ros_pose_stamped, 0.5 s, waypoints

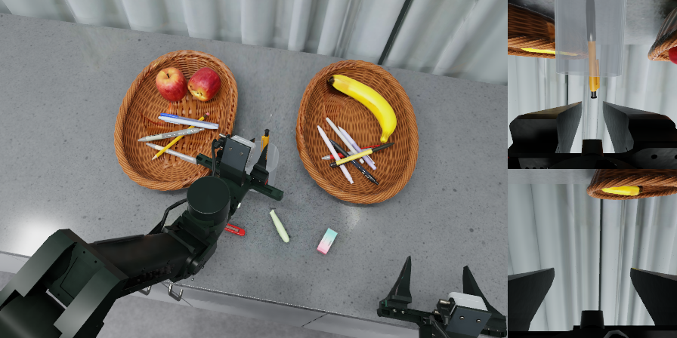R 245 -257 174, 100 -5 -6, 5 100 0, 84. L 438 45 137, 93 -34 -15, 34 94 -5, 26. Camera 93 10 775, 42 5 -90, 14 -99 1
right_pose: {position: {x: 0.2448, y: -0.2565, z: 0.1743}, orientation: {x: 0.016, y: 0.727, z: -0.016, w: 0.686}}
right_gripper: {position: 0.0838}
left_pose: {position: {x: 0.4380, y: 0.0450, z: 0.1367}, orientation: {x: 0.117, y: 0.750, z: -0.130, w: 0.638}}
left_gripper: {position: 0.0261}

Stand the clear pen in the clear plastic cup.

left_pose: {position: {x: 0.4411, y: 0.0959, z: 0.1367}, orientation: {x: 0.254, y: 0.802, z: -0.119, w: 0.528}}
left_gripper: {position: 0.0267}
